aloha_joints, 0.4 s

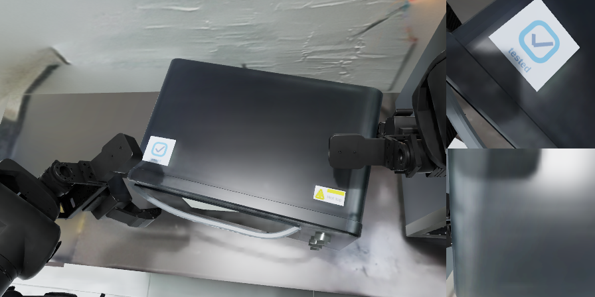R joints 92 -172 -75 -101 -85 74 -31, 421 34 219, 46 6 -89, 89 3 46, 0. L joints 91 77 64 -107 32 21 -43, 301 482 197, 20 -30 -93, -82 -57 0, 85. Camera 153 196 883, 33 19 -92, 8 -98 -18
[1.590, 1.352, 1.109, -1.875, 0.556, 0.358, -0.749, 0.90, 1.608, -2.994, -1.311, -1.762, -1.483, 1.287, -0.547, 0.00]

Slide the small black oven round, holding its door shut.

[1.596, 1.367, 1.101, -1.911, 0.576, 0.352, -0.774, 0.87, 1.583, -3.021, -1.312, -1.763, -1.480, 1.238, -0.549, 0.00]
